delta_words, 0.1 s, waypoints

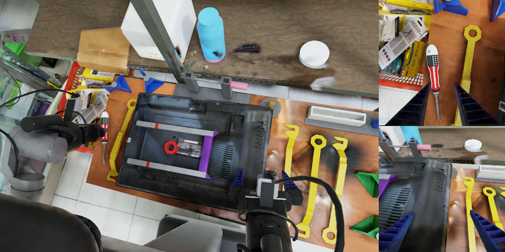R 54 709 53, 2 59 81, 100 4 -6, 103. L -469 775 211, 2 92 40, 100 -1 -3, 46. Camera 854, -19 95 25, 98 20 0

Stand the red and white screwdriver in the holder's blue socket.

L left 9 down 7 near 8 tipnear 2 ccw 1 tipleft 1 close 1
